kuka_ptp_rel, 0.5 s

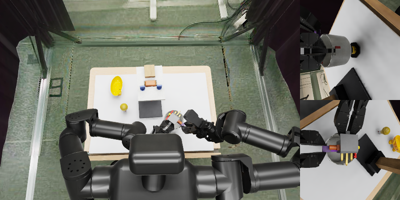R joints -14 -85 40 -148 -83 49 -21, 267 -184 167, 28 33 -90, 77 -64 0, 16. L joints -53 26 -93 -129 -87 -26 -77, 280 -102 169, 55 -45 -70, 64 77 1, 12. Camera 3 16 1334, 34 -1 -94, -2 -100 1

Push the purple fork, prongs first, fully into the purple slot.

R: PTP_REL {A1 0.10, A2 -0.07, A3 0.16, A4 0.14, A5 0.27, A6 0.26, A7 0.03}
R: GRIP(0.0)
L: PTP_REL {A1 -0.60, A2 0.29, A3 0.41, A4 0.21, A5 0.63, A6 -0.25, A7 0.59}
L: GRIP(0.0)
